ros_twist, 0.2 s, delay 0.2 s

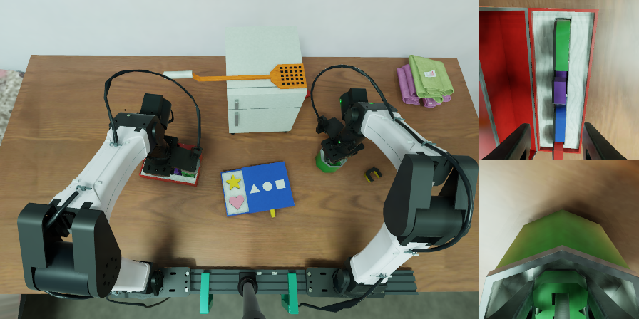R 351 -259 48, -1 0 -100, 39 -92 -1, 31. L 304 220 101, 5 0 -100, -99 16 -5, 35. Camera 67 33 794, 34 -1 -94, 0 -100 1

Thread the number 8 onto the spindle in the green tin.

right_twist: {linear: {x: 0.010, y: -0.004, z: 0.025}, angular: {x: -0.03, y: -0.05, z: 0.00}}
right_gripper: {position: 0.042}
left_twist: {linear: {x: 0.002, y: -0.017, z: -0.077}, angular: {x: 0.23, y: 0.04, z: -0.02}}
left_gripper: {position: 0.036}
